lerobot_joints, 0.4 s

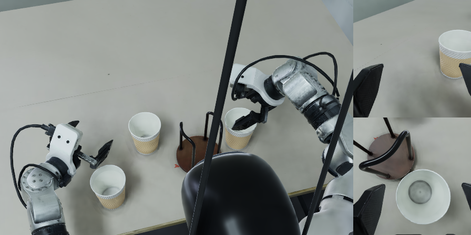R joints -76 -55 48 30 28 42 69, 375 -153 117, 25 50 -83, 89 -46 -1, 81. L joints -35 41 5 19 -19 16 -51, 398 163 114, 72 -65 -24, -69 -72 -11, 82. Camera -148 120 879, 57 -15 -81, -25 -97 0
{"right_j1.pos": -76.0, "right_j2.pos": -55.3, "right_j3.pos": 47.9, "right_j4.pos": 30.0, "right_j5.pos": 28.4, "right_j6.pos": 42.1, "right_j7.pos": 68.6, "right_grip.pos": 99, "left_j1.pos": -35.5, "left_j2.pos": 40.5, "left_j3.pos": 4.7, "left_j4.pos": 19.3, "left_j5.pos": -18.5, "left_j6.pos": 15.7, "left_j7.pos": -51.5, "left_grip.pos": 100}

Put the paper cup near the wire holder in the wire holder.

{"right_j1.pos": -76.1, "right_j2.pos": -55.2, "right_j3.pos": 47.9, "right_j4.pos": 31.1, "right_j5.pos": 28.0, "right_j6.pos": 41.9, "right_j7.pos": 68.7, "right_grip.pos": 100, "left_j1.pos": -35.5, "left_j2.pos": 40.5, "left_j3.pos": 4.7, "left_j4.pos": 19.3, "left_j5.pos": -18.5, "left_j6.pos": 15.7, "left_j7.pos": -51.5, "left_grip.pos": 100}
